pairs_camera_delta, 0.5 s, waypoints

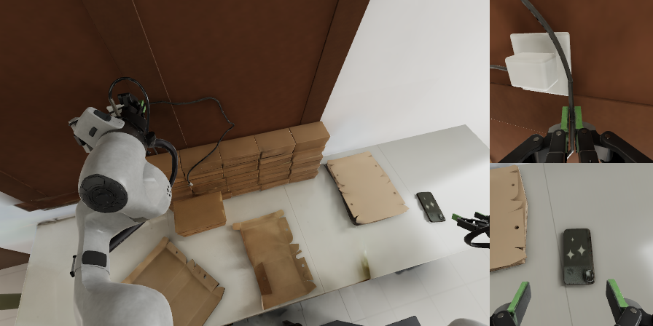R 886 210 923, -6 -23 97, 100 -6 5, 85. L -286 -154 619, -20 -60 78, -8 -78 -62, 5. Camera 1060, 0 -52 -86

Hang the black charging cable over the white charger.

R: position x=+0 y=+0 z=+0 grip=+1 | L: position x=-4 y=+4 z=+14 rotation rx=+0.6 ry=-0.2 rz=+0.3 grip=-4
